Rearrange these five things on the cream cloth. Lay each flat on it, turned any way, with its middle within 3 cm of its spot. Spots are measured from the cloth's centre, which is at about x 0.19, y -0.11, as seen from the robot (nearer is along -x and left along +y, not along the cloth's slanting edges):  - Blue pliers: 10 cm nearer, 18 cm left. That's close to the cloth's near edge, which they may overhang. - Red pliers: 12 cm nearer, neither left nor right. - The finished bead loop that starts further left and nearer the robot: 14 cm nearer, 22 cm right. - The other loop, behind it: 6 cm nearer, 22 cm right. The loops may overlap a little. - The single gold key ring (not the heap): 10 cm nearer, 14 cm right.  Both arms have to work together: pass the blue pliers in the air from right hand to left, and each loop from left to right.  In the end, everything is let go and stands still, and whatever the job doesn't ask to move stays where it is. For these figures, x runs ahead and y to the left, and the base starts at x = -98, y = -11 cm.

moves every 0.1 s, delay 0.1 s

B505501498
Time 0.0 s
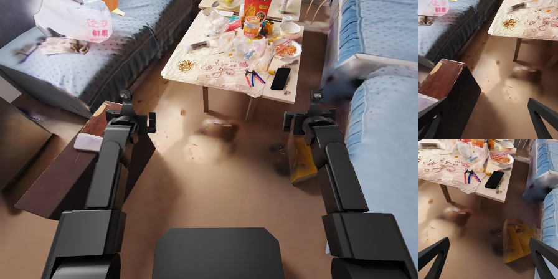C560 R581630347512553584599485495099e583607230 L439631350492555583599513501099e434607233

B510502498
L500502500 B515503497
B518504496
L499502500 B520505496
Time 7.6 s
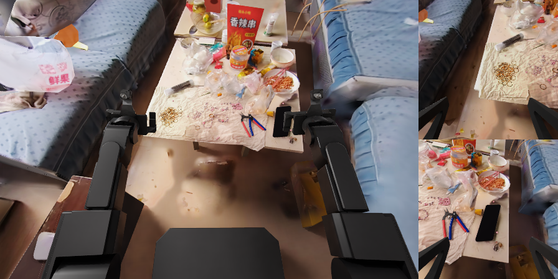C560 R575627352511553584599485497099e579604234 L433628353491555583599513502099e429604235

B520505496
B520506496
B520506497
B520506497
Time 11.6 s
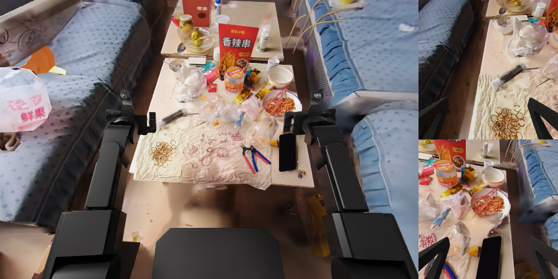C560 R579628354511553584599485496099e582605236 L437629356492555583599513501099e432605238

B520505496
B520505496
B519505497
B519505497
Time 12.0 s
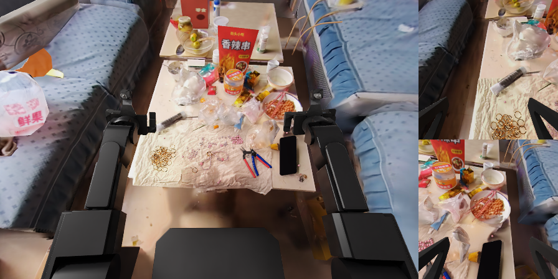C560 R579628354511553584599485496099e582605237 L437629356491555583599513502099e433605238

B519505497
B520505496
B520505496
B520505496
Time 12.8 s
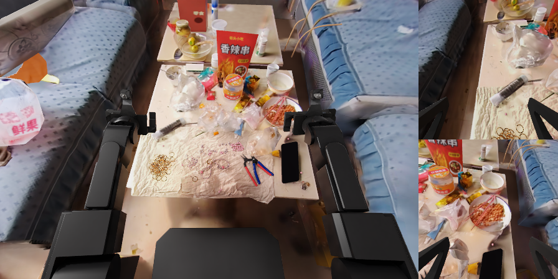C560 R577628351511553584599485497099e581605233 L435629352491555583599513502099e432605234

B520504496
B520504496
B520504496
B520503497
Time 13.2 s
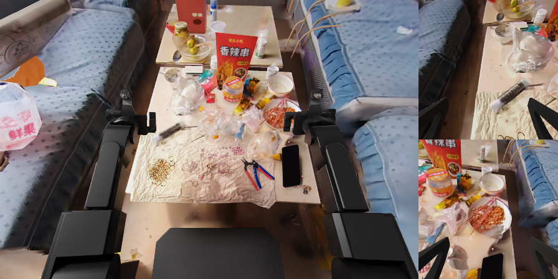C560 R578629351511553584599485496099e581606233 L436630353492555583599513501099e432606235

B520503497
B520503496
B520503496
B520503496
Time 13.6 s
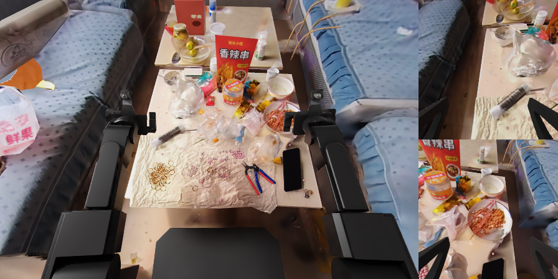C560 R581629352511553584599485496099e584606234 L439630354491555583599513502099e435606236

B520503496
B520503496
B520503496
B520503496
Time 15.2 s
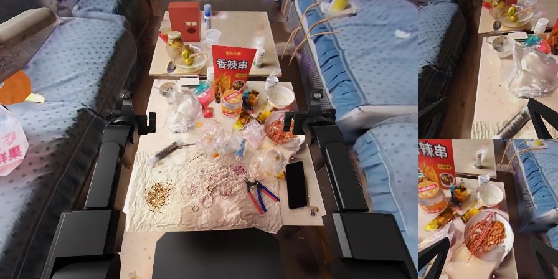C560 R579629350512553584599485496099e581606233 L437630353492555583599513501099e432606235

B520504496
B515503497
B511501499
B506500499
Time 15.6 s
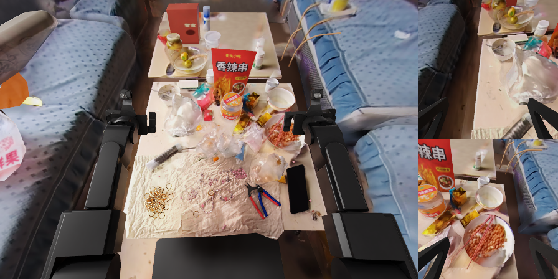C559 R582625353511553584599485497099e586603235 L440626354491555583599513502099e436602236

hold
hold
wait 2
R495504486499499500491
R489507473498497501491
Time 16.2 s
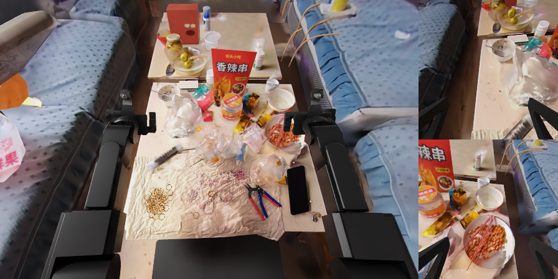C559 R582625352510552585599485497094e586603232 L440626353491555583599513502099e436602235

R486510462496496501495
R485511461496496501490
R484506465498496502490
R484505466497497502495
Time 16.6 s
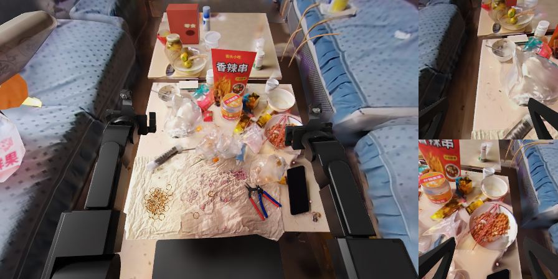C559 R577628337506556582599486502079e586603221 L440626353491555583599513502099e436602235

R484507465497497501490
R482507465497496501490
R481508464497496502495
R482507464497496502491
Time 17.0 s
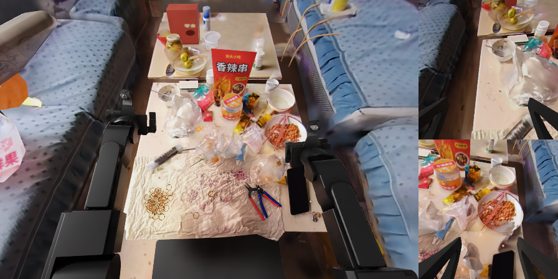C559 R572631324502560580599487507069e586601209 L440626353491555583599513502099e436602235

R482508464497496502490
R482507465497496502495
R482509465496497502490
R482510465497497502490
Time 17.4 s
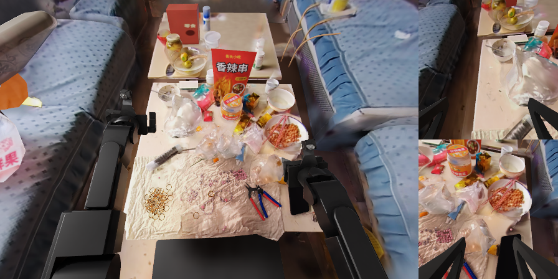C559 R567634310498564577599489512054e585598197 L440626353491555583599513502099e436602235

R481511465497497503495
R483517466496496502490
R484521469496496501490
R486524470495497501495
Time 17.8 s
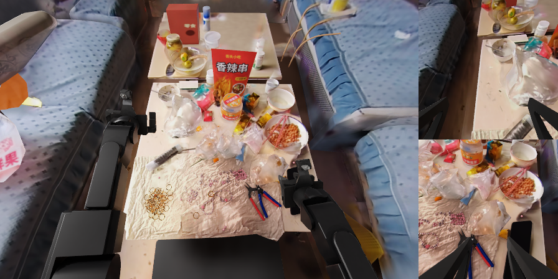C559 R561639298492566575598492517038e585595188 L440626353491555583599513502099e436602235

R487532473495497502490
R488540476494497502490
R490545477493497501495
R491545481493497501494
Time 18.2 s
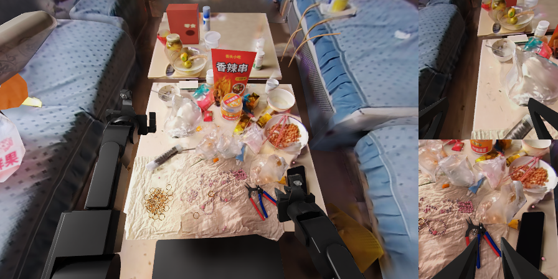C559 R558649291488568573598495521028e584593185 L440626353491555583599513502099e436602235

R492547483493497501493
R493547487494497501500
R495544492494497501500
R496538494495498501500
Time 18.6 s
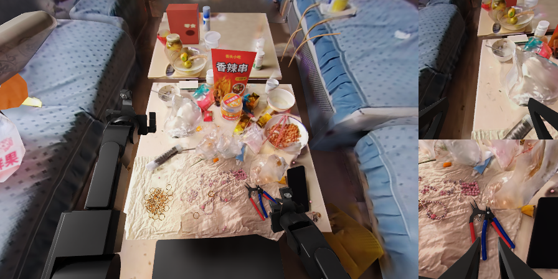C559 R556665286484572567597498526021e584595188 L440626353491555583599513502099e436602235

R498533494496498500500
R497528493496498500500
R498519495497499500500
R498515497
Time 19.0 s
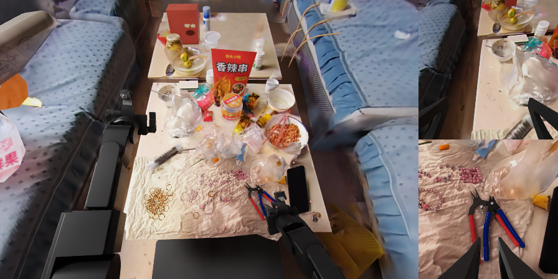C559 R555673285483574565596499527021e584596191 L440626353491555583599513502099e436602235

R498515499
R498516499
R497514498
R496513497
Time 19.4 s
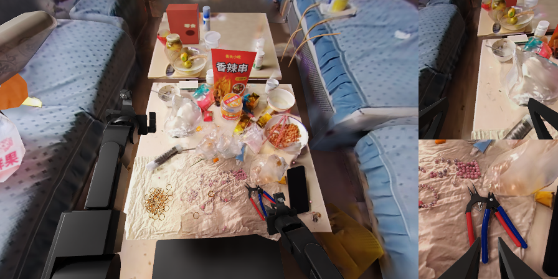C559 R556677285483574565596499527021e584597193 L440626353491555583599513502099e436602235

R496510498
R496510499
R496510499
R496511499
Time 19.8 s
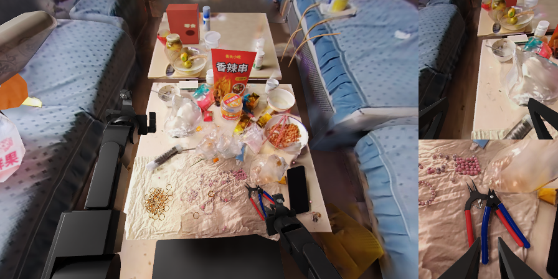C559 R556679285483574565596499527021e584598194 L440626353491555583599513502099e436602235

R496509498
R496506498
R496504499
R496504499
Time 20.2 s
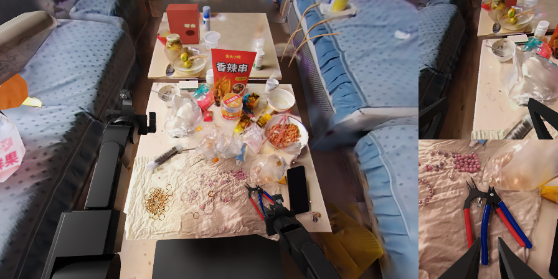C559 R556680285483574564596499527021e584598195 L440626353491555583599513502099e436602235

R496504499
R496504499
R496503499
R498502500
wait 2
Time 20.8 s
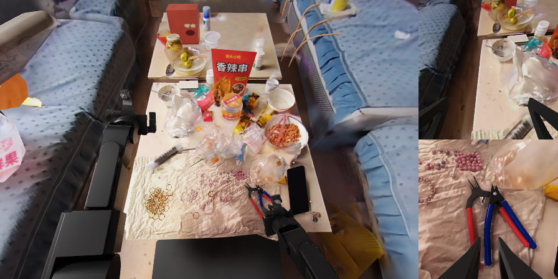C559 R555681285482575564596499527021e583598196 L440626353491555583599513502099e436602235

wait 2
R499504500
R499507500500499500500
R498510500
R499511500499498500500
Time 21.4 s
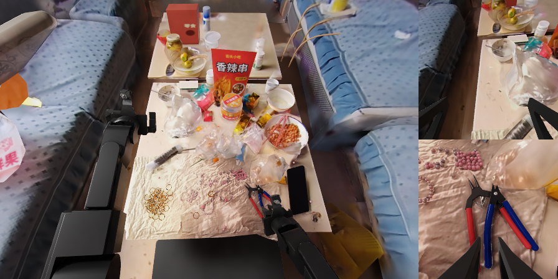C559 R555683285482574564596499528021e583599197 L440626353491555583599513502099e436602235

R499511499
R500510499
R501509499
R501507499
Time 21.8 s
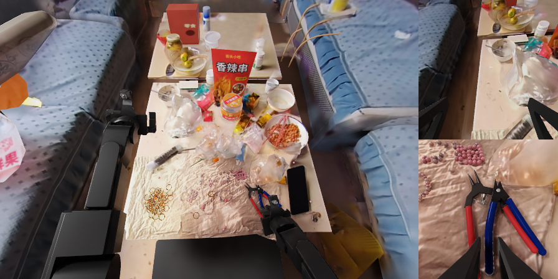C559 R554686285481575564596499529021e583600199 L440626353491555583599513502099e436602235

R500503500
hold
R499501500500500500479
R499501499500500500479
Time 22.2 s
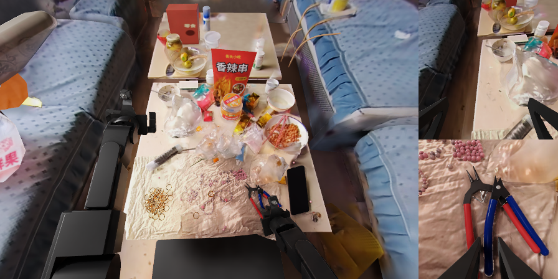C559 R554687285481575563596499529013e583600200 L440626353491555583599513502099e436602235

R499501499500500500488
R499501499500500500488
R499501499500500500488
R499493498 L510505488498506499491
R499486497 L519509477497512498491
R499482498 L515512471496511500500
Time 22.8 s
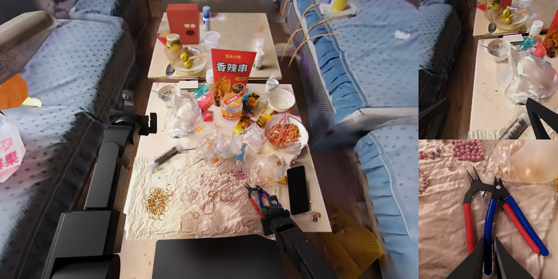C559 R554686285481576563595499530012e583599199 L444627350499556583599511494090e435602233

R496480494501495500490 L515514469495512500490
R494479493501489500490 L522510471496514498490
R494479495502488499490 L518509473497512500495
R500483494501488497490 L518512471496512500490
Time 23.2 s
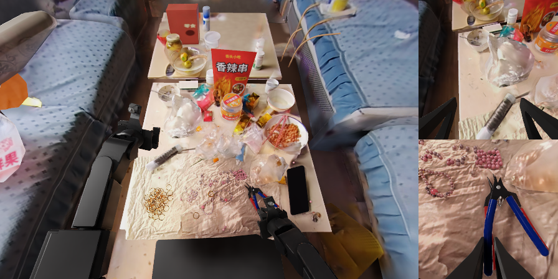C559 R549680282473576560592501540012e585598196 L451632340513560579597509477079e431601225

R493485491501487498490 L521512469495514499490
R490487491501487499490 L519511471496513500495
R490488490501487499490 L518512471496512500490
R491489490501487498490 L521512469495514499490
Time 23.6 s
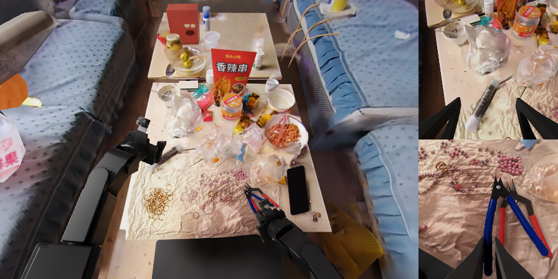C559 R543676278464576554583500556012e590596196 L459636330528564572591505460064e426599220

R491489490501488499490 L519512471495513500495
R489490490501488499490 L518512471495512500490
R489490490501487498490 L522512469495513499490
R490490491501488499490 L520512469495513500495
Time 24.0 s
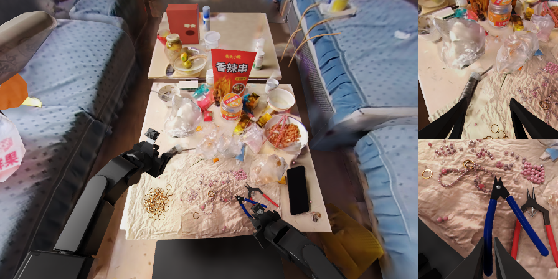C559 R537674274456577546572499570012e594595197 L468639319541567561582502443047e422597217

R489489494502488499490 L519513469495513500490
R487490495502486498490 L520512469495513500490
R487490498502487499490 L520512469495512500495
R487490505502488499490 L520512468494513500490
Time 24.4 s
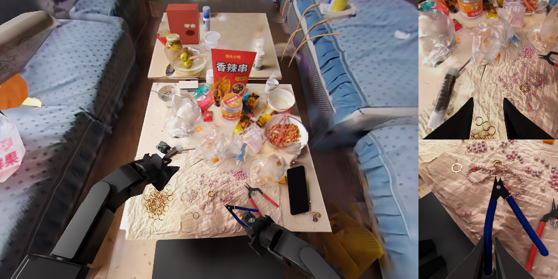C559 R530672269449578537558499581012e596595200 L476644309551571549571498430037e420596216

R486492505502487498490 L521512467494514500490
R486492505503488499490 L518512470495512501494
R486493506503488500490 L518514469495512501500
R485495506502487499490 L520515466494514501500
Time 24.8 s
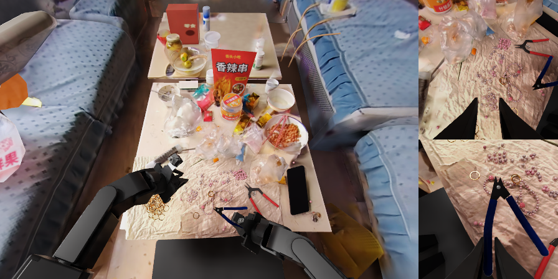C559 R522670268444578528543498590012e596597206 L485646299559572535557493418026e419595217

R487497507502488498490 L518515467494513502500
R487498507502488498490 L518517471494512502500
R486501504500488498490 L519520474494512502500
R487501505500489499490 L519520477494512502500
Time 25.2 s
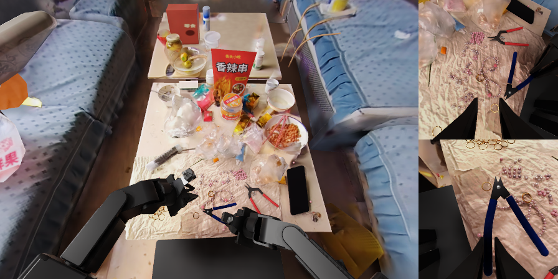C559 R516670270442579518525497597012e596599214 L493652286563575518541487410026e419596218

R492500506501494500490 L513510491497507501500
R498500503 L513509502500504500500
R501501498 L513512502500504500500
R502501498 L515514500498503500500
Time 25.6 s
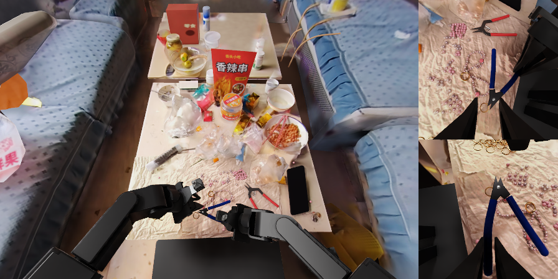C559 R513669271441579516520496598012e595600219 L497657283563577511534484407026e420597221

R501501499 L513511501499503501500
R502501499 L511509501
R502501499 L509507502499502500500
L508506501
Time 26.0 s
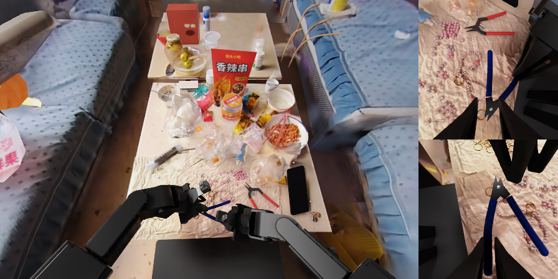C559 R513669271441579516520496598012e595600219 L500660282563577508532483407026e423598224

L508506502500502500500
L509506502500503500500
L509505502
L506503503
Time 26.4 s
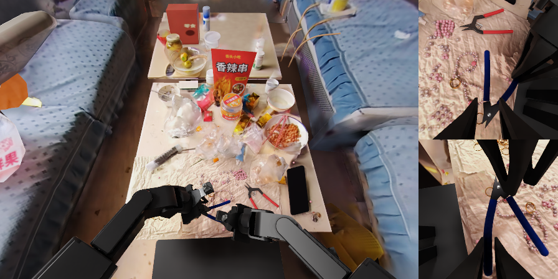C559 R513669271441579516520496598012e595600219 L502662282563577506530482406026e424599226

L504501502
L503501502
L503500502
L503500502
L503500502
L503500503
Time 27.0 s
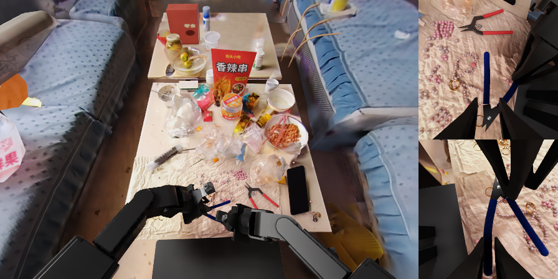C559 R513669271441579516520496598012e595600219 L503662282563577505529482406026e425599226

L502500502
hold
hold
hold
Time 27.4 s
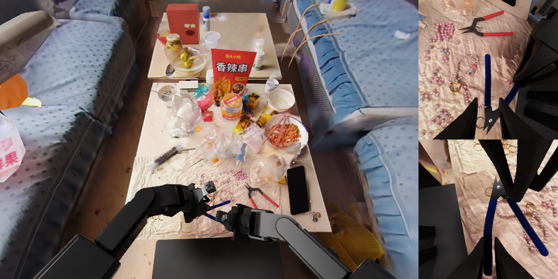C559 R513669271441579516520496598012e595600219 L503662282563577505529483406026e426599227

L505507500499501500500
L509512501
L510511502
L508509500
L505509499500501500500
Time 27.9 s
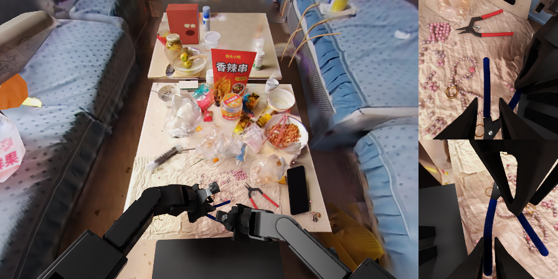C559 R513669271441579516520496598012e595600219 L506666282563577504528482406026e428600229

L505507500
L505506502
L505506502
L504505500
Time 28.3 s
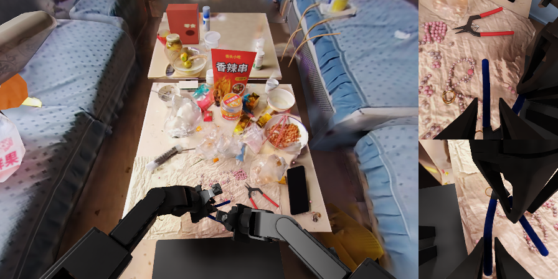C559 R513669271441579516520496598012e595600219 L508669283564577503527482405026e430601231

L503504500
L502503501
L502501501500500500495
L501500501500500500495
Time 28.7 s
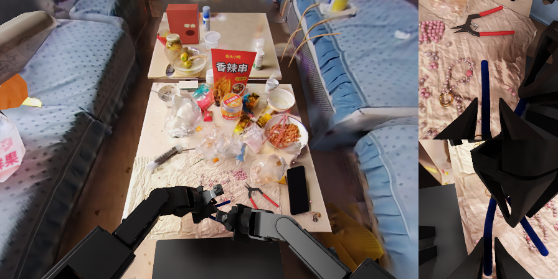C559 R513669271441579516520496598012e595600219 L509670282563577503527482405024e431601231

L501500501500500500491
L501500501500500500494
L501500501500500500483
L501500501500500500486
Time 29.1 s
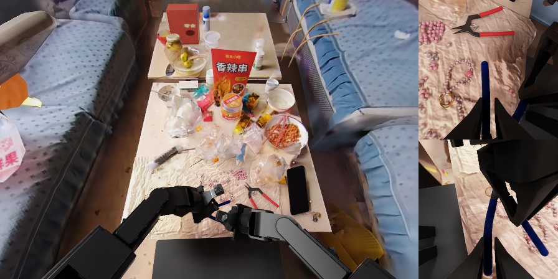C559 R513669271441579516520496598012e595600219 L509670283563577504528482406008e431601232

L501500499500500500494
L501500499500500500494
L501500499500500500494
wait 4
R500500500500500500516
R500500500500500500516
R500500500500500500514
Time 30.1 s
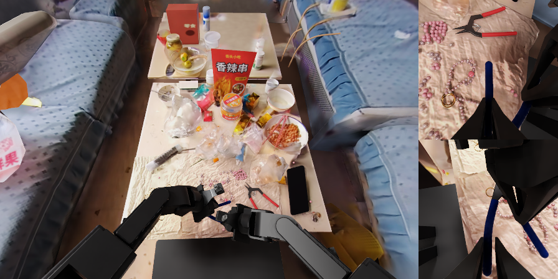C559 R513669271441579515520496598025e595600219 L510670283563577504528482406007e431601232

L498501500
L498501500
L498501500
hold
R503496499 L498501501
R507491498
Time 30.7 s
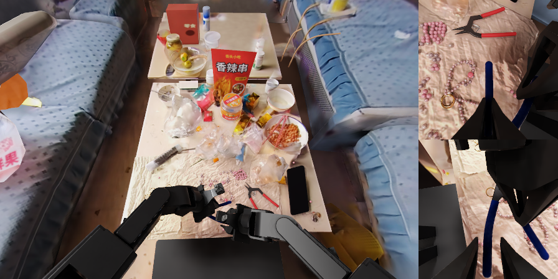C559 R513669271441580515520496598027e596599219 L510670283563577504528482406007e431601232

R510485498 L484502496
R514484496 L471503492
R514484496 L459506488
R508489498 L457506486
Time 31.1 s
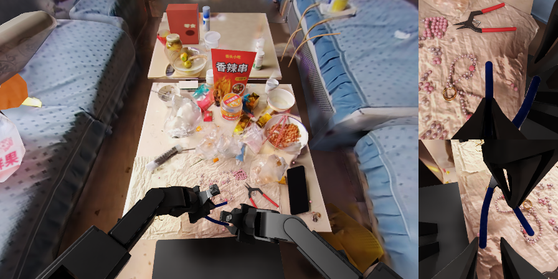C559 R517664270441580515519496598027e598598217 L501671281563578504527483405007e426599230

R503494500 L461504487
R500498500 L463503489
R500498499 L462503489
R501498499 L461504487
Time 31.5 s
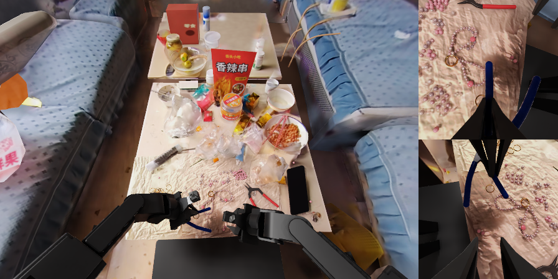C559 R518663270441580516519495598027e600597216 L488672277563577504527482405007e416594227

R501498499 L461504487
L460505487500499501494
L460505488
L460506486
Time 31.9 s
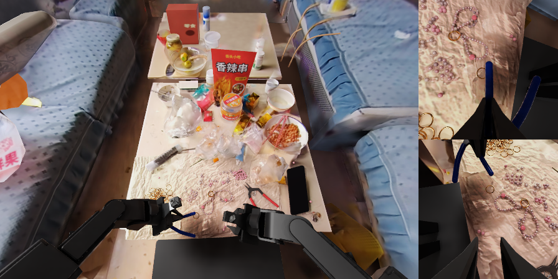C559 R518663270441579516520495598027e600597216 L475673273564576505527483405007e408590225

L463514487
L464524487
L471524488497499501494
L482525492497499502494
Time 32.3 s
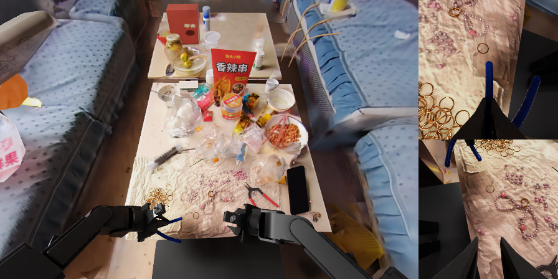C559 R518663270441579516520495598027e600597216 L464679267565576504527481406007e405587225

L489525502
L496519507
L503514505
R489507504499500494500 L503507503
